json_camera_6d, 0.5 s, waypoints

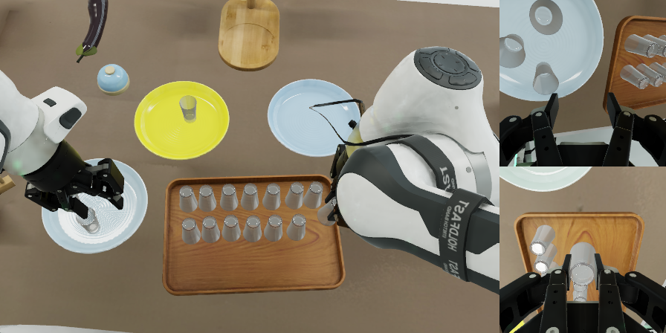R 133 65 804, -18 48 86, 4 88 -48, 27. L -236 65 813, 31 53 79, 95 -24 -21, 61. Camera 850, 2 -49 -87
{"right": {"position": [0.133, 0.065, 0.804], "rotation": [0.982, 0.054, 0.180, 0.039, 0.878, -0.477], "gripper": 0.027}, "left": {"position": [-0.236, 0.065, 0.813], "rotation": [-0.081, -0.816, 0.572, 0.948, -0.240, -0.209], "gripper": 0.061}}

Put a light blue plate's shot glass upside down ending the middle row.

{"right": {"position": [0.130, 0.065, 0.814], "rotation": [0.998, -0.013, 0.057, 0.039, 0.873, -0.487], "gripper": 0.000}, "left": {"position": [-0.258, 0.083, 0.816], "rotation": [-0.108, -0.804, 0.584, 0.977, -0.193, -0.085], "gripper": 0.061}}
